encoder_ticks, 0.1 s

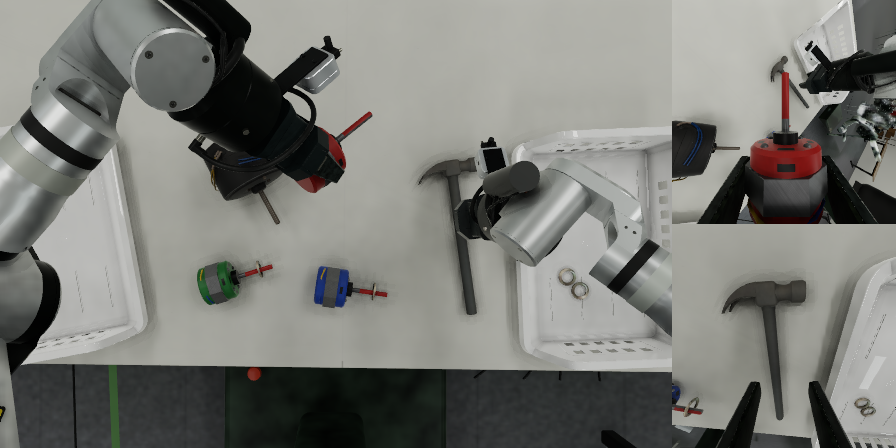R joints -55 -56 65 -88 -62 63 -49, 324 -240 87, -2 2 -100, 14 -99 -2, 49. L joints -77 41 -46 -71 99 84 84, 389 36 301, -26 -52 -81, -48 -66 58, 70. Camera 303 -3 896, 1 1 -100, 2 -100 -1
1420,1407,2785,1045,1340,2769,1493,49,1166,2520,1529,1236,3174,3005,3007,70

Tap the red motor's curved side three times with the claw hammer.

1393,1453,2798,1060,1370,2790,1516,50,1166,2520,1529,1236,3174,3005,3007,55
